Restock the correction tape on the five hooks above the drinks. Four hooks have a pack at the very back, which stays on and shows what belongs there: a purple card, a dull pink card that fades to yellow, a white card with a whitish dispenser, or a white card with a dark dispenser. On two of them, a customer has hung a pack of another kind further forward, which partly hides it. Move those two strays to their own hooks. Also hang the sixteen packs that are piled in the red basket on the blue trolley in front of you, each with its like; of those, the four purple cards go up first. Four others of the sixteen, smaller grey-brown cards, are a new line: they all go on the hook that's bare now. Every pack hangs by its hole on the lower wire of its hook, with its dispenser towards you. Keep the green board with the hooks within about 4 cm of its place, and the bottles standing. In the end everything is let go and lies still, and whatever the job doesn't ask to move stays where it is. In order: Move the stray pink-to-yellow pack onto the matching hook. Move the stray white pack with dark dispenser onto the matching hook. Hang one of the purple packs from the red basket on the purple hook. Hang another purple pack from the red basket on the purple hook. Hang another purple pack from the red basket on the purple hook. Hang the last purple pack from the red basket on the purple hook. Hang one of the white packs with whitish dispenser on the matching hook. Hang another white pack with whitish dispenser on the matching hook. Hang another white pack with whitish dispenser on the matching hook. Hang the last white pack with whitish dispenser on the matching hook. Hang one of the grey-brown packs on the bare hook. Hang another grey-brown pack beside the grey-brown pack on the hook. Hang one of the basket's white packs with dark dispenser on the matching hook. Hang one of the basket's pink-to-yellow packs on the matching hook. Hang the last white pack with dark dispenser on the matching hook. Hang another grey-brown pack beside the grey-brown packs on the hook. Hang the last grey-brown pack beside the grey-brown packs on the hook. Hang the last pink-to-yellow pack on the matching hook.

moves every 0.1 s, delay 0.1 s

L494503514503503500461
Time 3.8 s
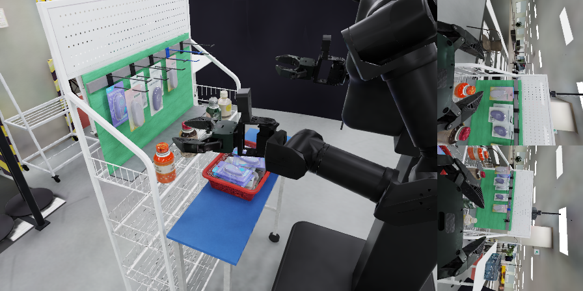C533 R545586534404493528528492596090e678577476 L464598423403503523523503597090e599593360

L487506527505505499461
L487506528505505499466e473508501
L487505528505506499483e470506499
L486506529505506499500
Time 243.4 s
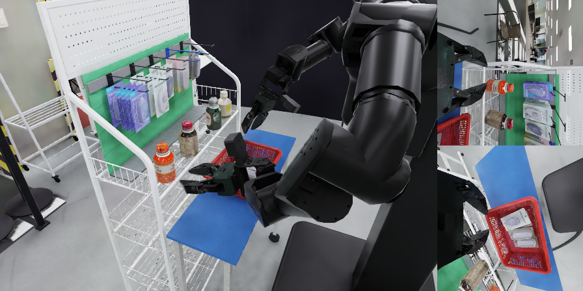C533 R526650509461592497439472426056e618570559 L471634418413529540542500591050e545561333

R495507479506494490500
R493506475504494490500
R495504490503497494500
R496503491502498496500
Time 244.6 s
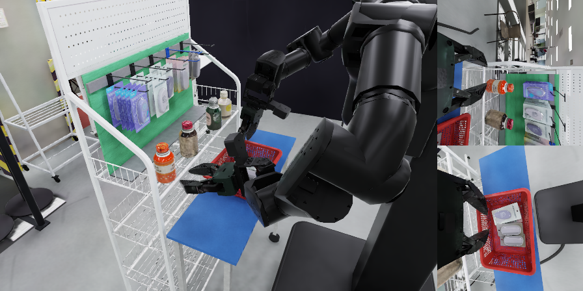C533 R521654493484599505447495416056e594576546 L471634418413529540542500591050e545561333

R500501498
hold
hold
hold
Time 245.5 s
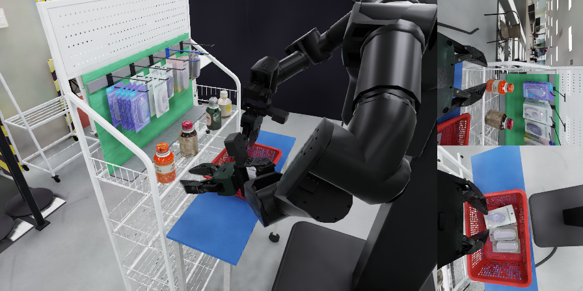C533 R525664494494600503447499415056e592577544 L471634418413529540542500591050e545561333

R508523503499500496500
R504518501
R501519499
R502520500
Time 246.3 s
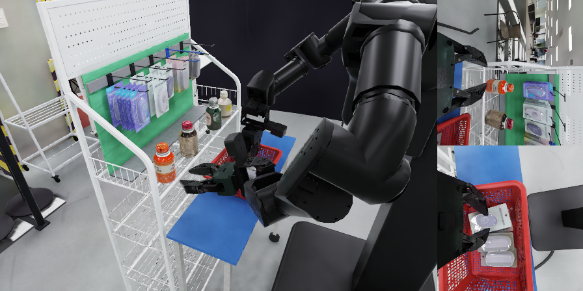C533 R528678494499600501447500415044e590580539 L471634418413529540542500591050e545561333

R500501499500500500486
R500500500500500500486
R501500500500500500486
R501490500
R500480500
R497468499501500504490
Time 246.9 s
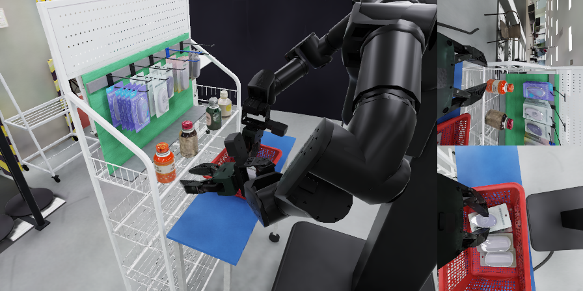C533 R528677495499600502447501415038e591580540 L471634418413529540542500591050e545561333

R496460499503500508490e517498514
R498454498503500510490e520498514
R499451495503500511490
R498469497502500507490
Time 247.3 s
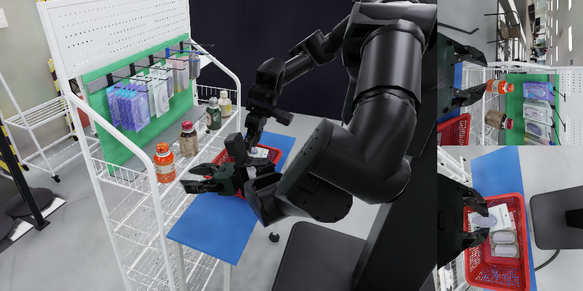C533 R528661495489599507446500416038e597579545 L471634418413529540542500591050e545561333

R499488495
hold
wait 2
Re492489507
Re484477512
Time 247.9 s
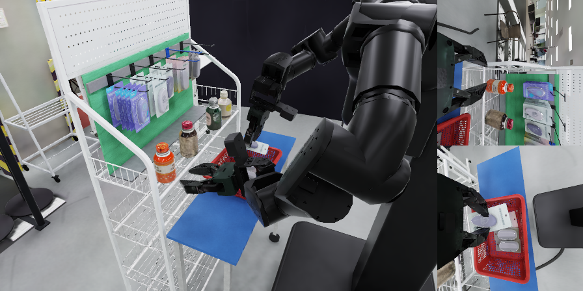C533 R528655494485599507446498416038e598577548 L471634418413529540542500591050e545561333

R499499502e479471513
Re478470512
R500500503e480472509
R498499505
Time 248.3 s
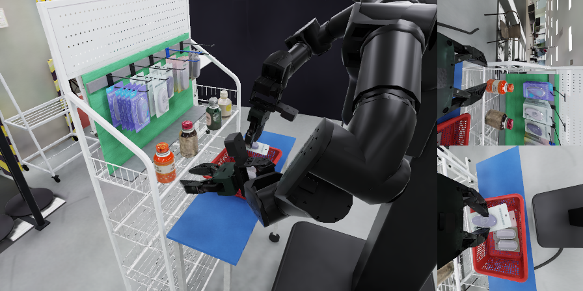C533 R528655493485599507447498415038e592569551 L471634418413529540542500591050e545561333

R500500504
R501502504
R500501504
R500500503
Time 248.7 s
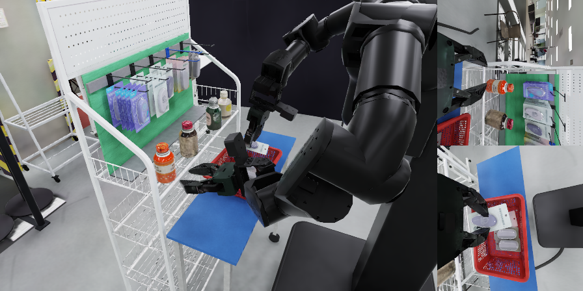C533 R527655494485599507447498415038e590566552 L471634418413529540542500591050e545561333

hold
hold
hold
hold
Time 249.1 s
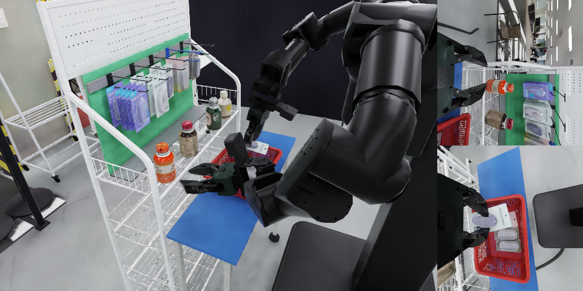C533 R527655494485599508447498415038e589565553 L471634418413529540542500591050e545561333

hold
R496490504493501504490
R492480507485502508490
R490473512483503509490
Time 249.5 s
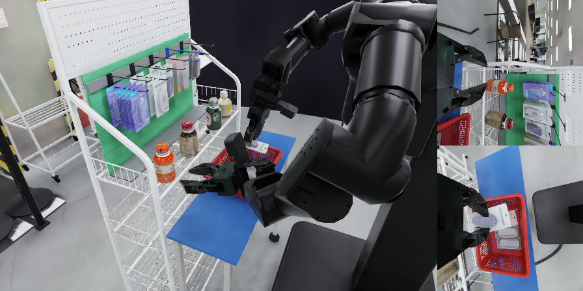C533 R527654494483599503446494416038e591564554 L471634418413529540542500591050e545561333

R490472510483502509490
R490473510483502509490
R490474511484503509490
R491474511484503509490
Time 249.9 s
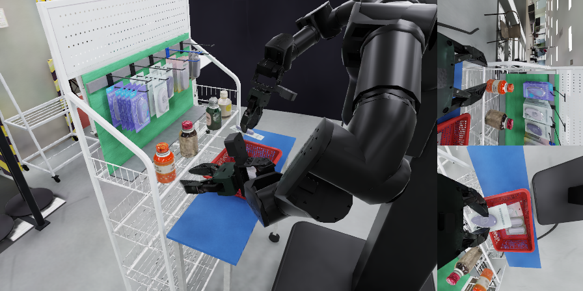C533 R522642499469592477446462425038e606556564 L471634418413529540542500591050e545561333

R491474510483502509490
R490474510485504510490
R487473510486506511490
R494484504481522497490
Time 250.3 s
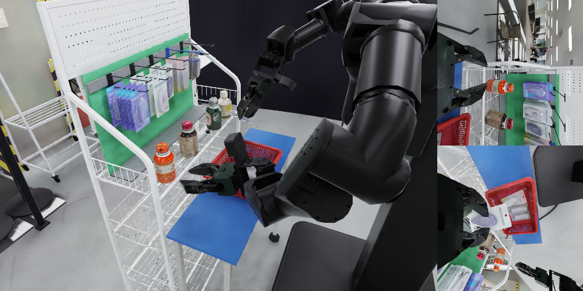C533 R518631503454578458450438439038e615552568 L471634418413529540542500591050e545561333

R499496502475536481490
R503502497472540475490
R501500499473541476490
R501500498473541476490
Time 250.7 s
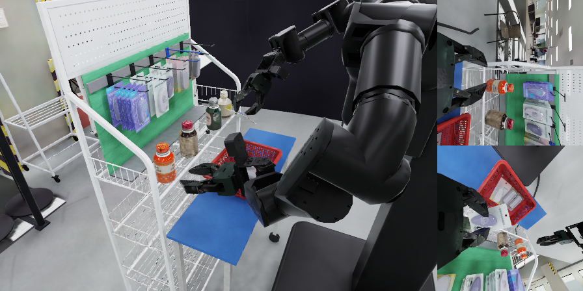C533 R517628504451575455417444498038e620553568 L471634418413529540542500591050e545561333

R500499497473540476490
R500498498473540476490
R499498500473541476490
R498499501475539478490
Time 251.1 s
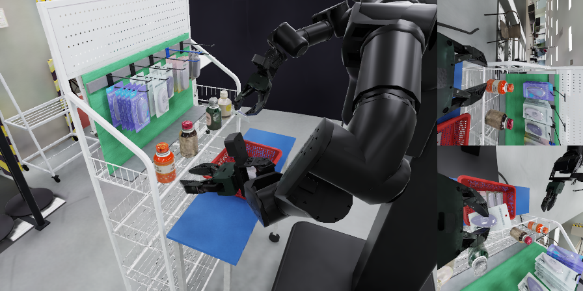C533 R517628503451575455424489564038e620557566 L471634418413529540542500591050e545561333

R498500502485524486490
R498500503483525485490
R491487500484523495490
R483477503490516509490
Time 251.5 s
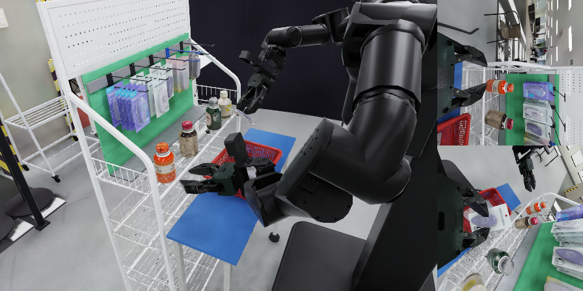C533 R517627503449573455458524587038e620563564 L471634418413529540542500591050e545561333

R483472497495513514490
R484475493498513514490
R483474489499513514490
R484475489500514514490
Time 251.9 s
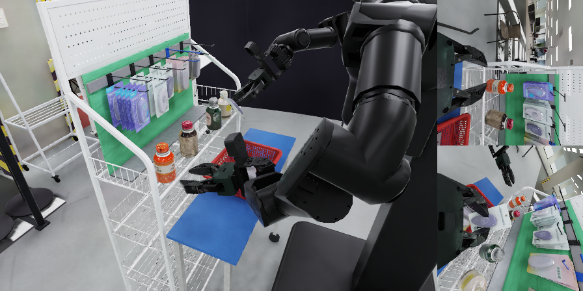C533 R509617503428560464472523593038e626565562 L471634418413529540542500591050e545561333

R483474488499514514490
R484474488499513513490
R483477489499513513490
R481478490499514513490
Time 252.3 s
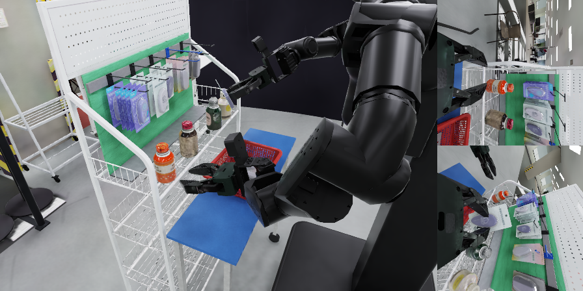C533 R501606500412543482488518598038e627573557 L471634418413529540542500591050e545561333

R479483492499515512490
R476484494499516511490
R472490497499516509490
R469493499498516509490
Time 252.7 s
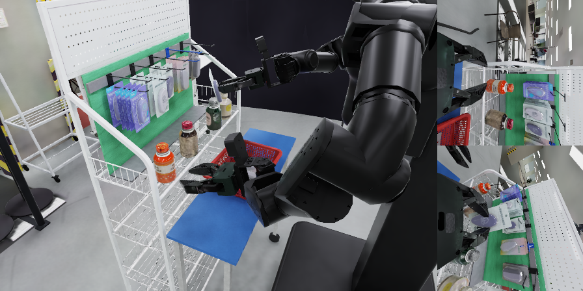C533 R492598497404527503508518598038e621585545 L471634418413529540542500591050e545561333

R469496502498516508490
R473499502499514506490
R478499502499511505490
R488501502499506503490
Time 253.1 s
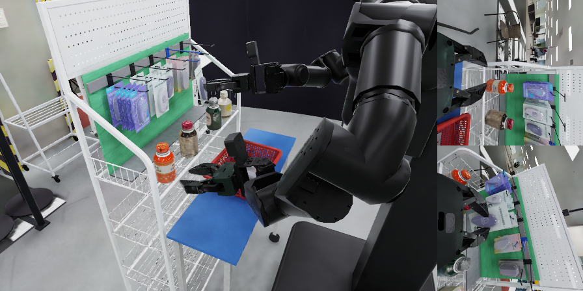C533 R480596498404517523526522594038e611594531 L471634418413529540542500591050e545561333

R490501502500505502490
R489499502500506502490
R488498500499505503490
R491499501499505502490
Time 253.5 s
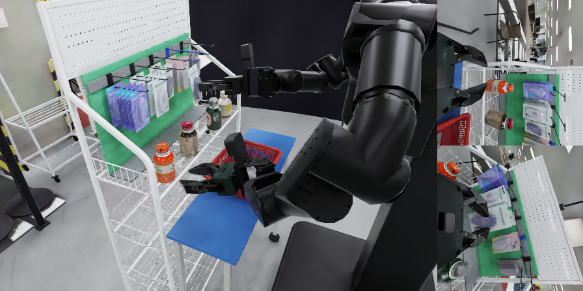C533 R476596498405514529532523592038e607595526 L471634418413529540542500591050e545561333

R492500501500504501490
R492499500500504502490
R493499501500504502490
R493500500499503502490e488497498
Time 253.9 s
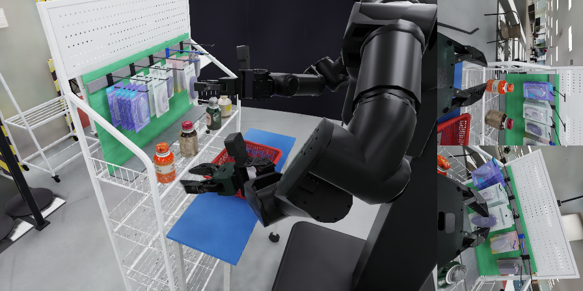C533 R473595499407511536538524589038e603596521 L471634418413529540542500591050e545561333

R495499501e490495504
R497499501
hold
hold
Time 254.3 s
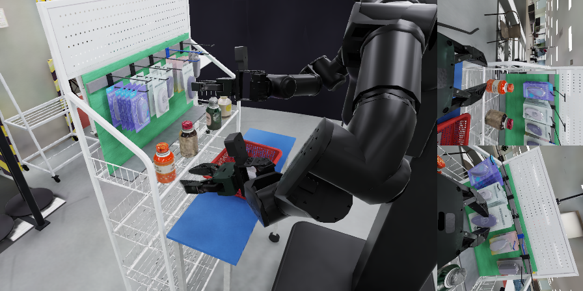C533 R471595499408510538539526588038e600595521 L471634418413529540542500591050e545561333

hold
R499501501
R498502501
R496502501
R495501501
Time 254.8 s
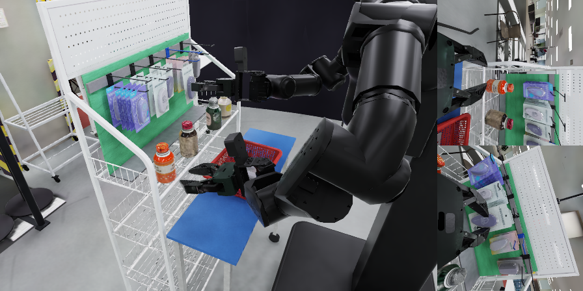C533 R471596499408510538539526588038e600595521 L471634418413529540542500591050e545561333

R495500502e493495505
R495501503e492495506
R495501503
R495503502
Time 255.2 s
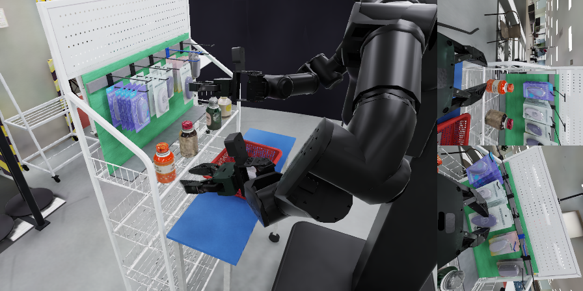C533 R469596500408510538539526588038e598594522 L471634418413529540542500591050e545561333

R496502501
R498501501
Re496498503
Re496498503
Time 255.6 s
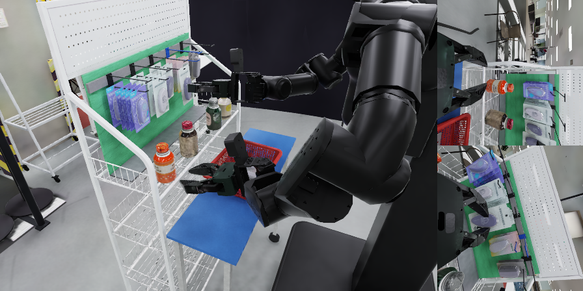C533 R468597500408510538539525588038e597594522 L471634418413529540542500591050e545561333

hold
hold
hold
R495501502
R491503503
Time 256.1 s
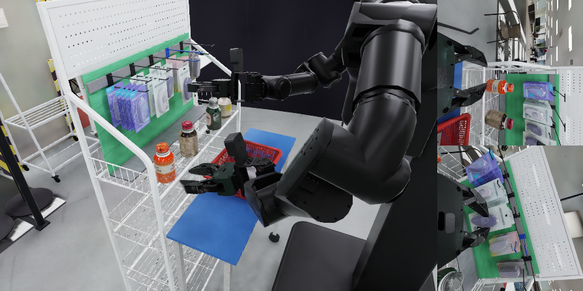C533 R467597500408510538539526588038e596593523 L471634418413529540542500591050e545561333

R486501507
R485500508
R486499508
R492500504e490493504
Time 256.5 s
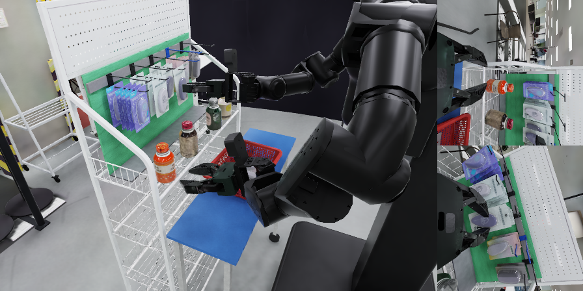C533 R462598502408510537539526589038e593592522 L471634418413529540542500591050e545561333

R494500504e490493506
R493499503
R493500503
R493500502
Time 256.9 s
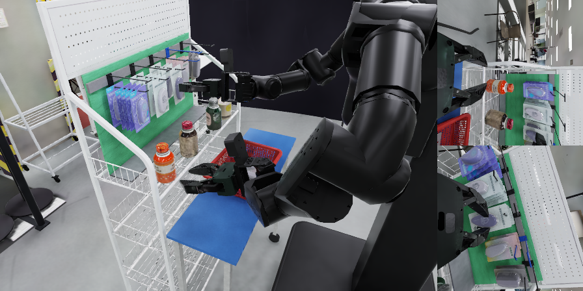C533 R459598504408510538539526588038e590590523 L471634418413529540542500591050e545561333

R493499504
R493499505
R495499503e492493505
R498499501500501500520e494494505
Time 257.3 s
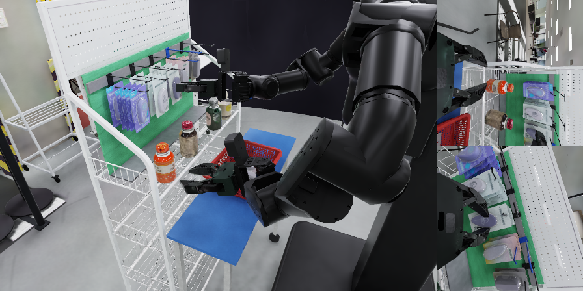C533 R457598505408510538539525589038e589590522 L471634418413529540542500591050e545561333

R500499501501500500520
R500500500501500500517
R500500500500500500507
hold
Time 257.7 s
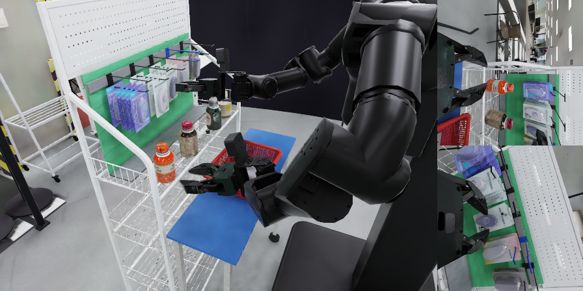C533 R457598505408510538539525588057e588588523 L471634418413529540542500591050e545561333

hold
hold
hold
hold
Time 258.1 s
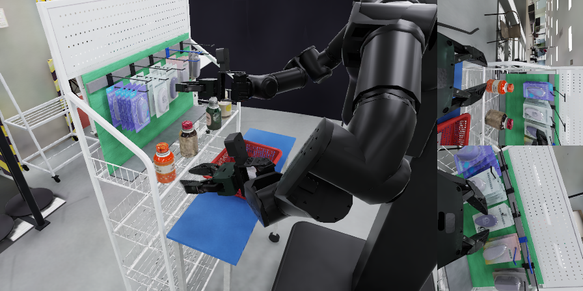C533 R456598505408510538539525588057e588588524 L471634418413529540542500591050e545561333

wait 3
R511501495
R522501491
R530505485499498498493
R532506483498496496493
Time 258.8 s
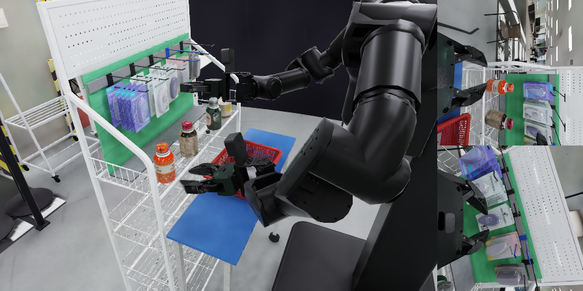C533 R462598503408511538540526588057e591589525 L471634418413529540542500591050e545561333

R533506482498495494494
R524504487498496496500
R523506487497495495500
R528512486496494492500
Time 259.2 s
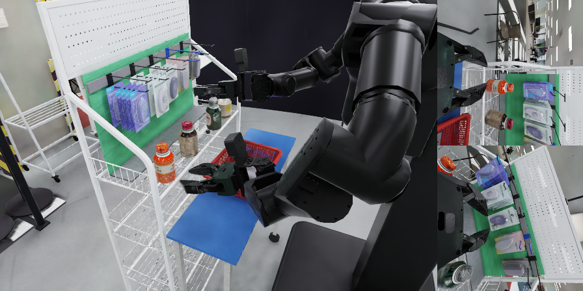C533 R474601498407518533536526590051e598590530 L471634418413529540542500591050e545561333

R532512484496493491500
R520506489498496495500
R518511490497495494500
R523520488494493490500
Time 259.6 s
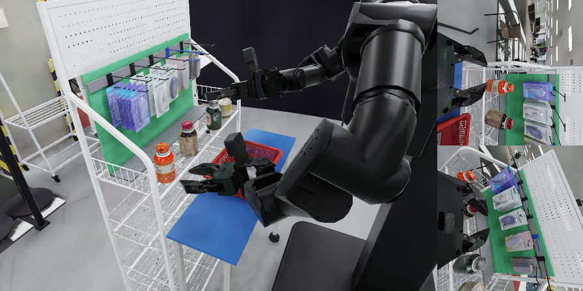C533 R483604494407527526533526591051e604590535 L471634418413529540542500591050e545561333

R523520489495494490500
R520520490494494490500
R520526491493494489500
R517523494494495490500
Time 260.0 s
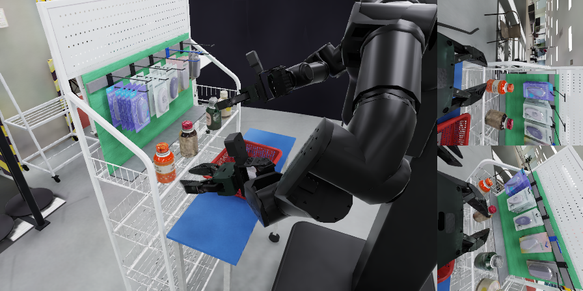C533 R492613489411543514529530591051e609589539 L471634418413529540542500591050e545561333

R516524492494495490500
R516527493494495489500
R516526494494495490500
R515525495495496490500
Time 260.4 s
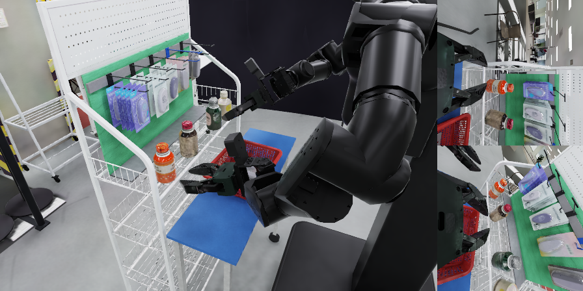C533 R499624485418557503527534590051e612587542 L471634418413529540542500591050e545561333

R517529494496497488500
R516527494496497489500
R516527495498499487500
R517530495500501484500
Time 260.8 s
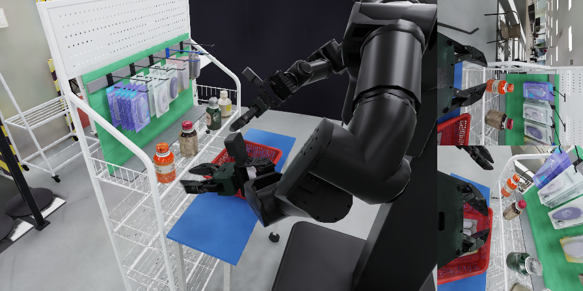C533 R507636482430571494528535589051e613587543 L471634418413529540542500591050e545561333

R511520495500500488500
R512521496502501487500
R515526495504503483500
R517529491505503481500
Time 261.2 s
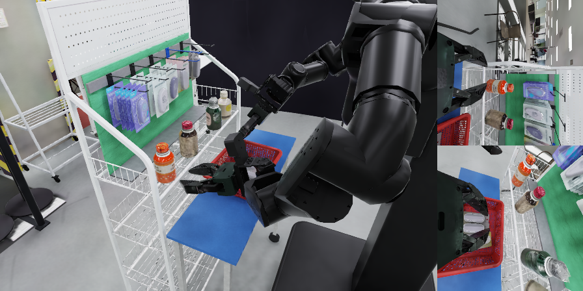C533 R513646480447585497537527589051e609588540 L471634418413529540542500591050e545561333

R517530493505503481500
R510518496503502489500
R508516498503502491500
R511518497503502489500
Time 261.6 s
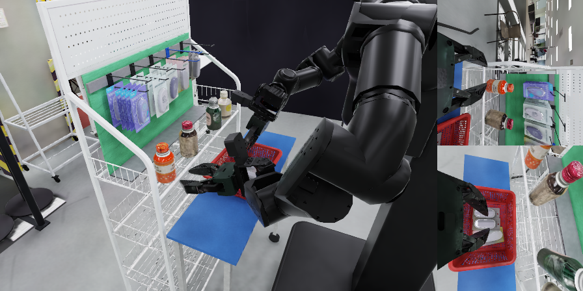C533 R519655478466594504545513588051e602590533 L471634418413529540542500591050e545561333

R511519494502502488500e483498491
R506511499502501493500e487495499
R503508501502501495500
R505510498502501494500
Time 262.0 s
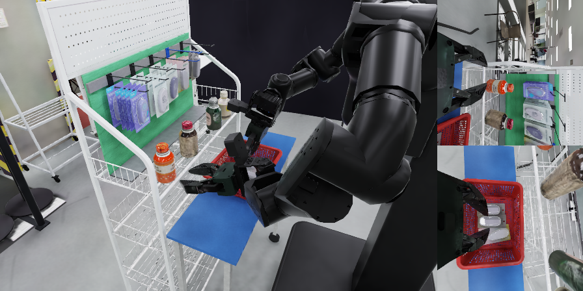C533 R523661477479598507548504588051e597590530 L471634418413529540542500591050e545561333

R506510497501501494500
R505508498501501495500e489495500
R504507500501501496500e488493502
R502506500502500497500
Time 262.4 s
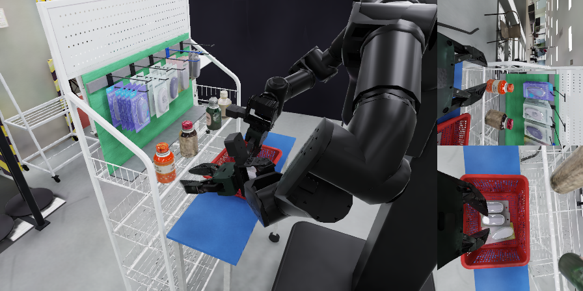C533 R525664476487599509550499587051e593589528 L471634418413529540542500591050e545561333

R503506498501500496500
R503506497501501496500
R501504500e492495502
Re494494504
